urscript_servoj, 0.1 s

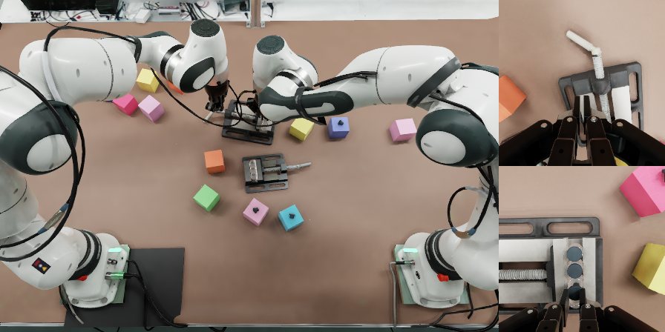R joints 35 37 14 -94 -11 130 65, 465 -21 89, 0 0 -100, -20 -98 0, 15. L joints -35 23 -5 -111 3 133 -107, 483 136 125, 0 0 -100, 91 -41 0, 6. Camera -85 24 1035, 36 1 -93, 0 -100 -1
servoj([0.6078, 0.6491, 0.2494, -1.6369, -0.1867, 2.2675, 1.1360]) # right
rq_move(211) # right
servoj([-0.6144, 0.4033, -0.0825, -1.9289, 0.0554, 2.3275, -1.8721]) # left
rq_move(236) # left

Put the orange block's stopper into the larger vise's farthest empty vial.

servoj([0.6191, 0.6628, 0.2451, -1.6173, -0.1995, 2.2477, 1.1489]) # right
rq_move(237) # left
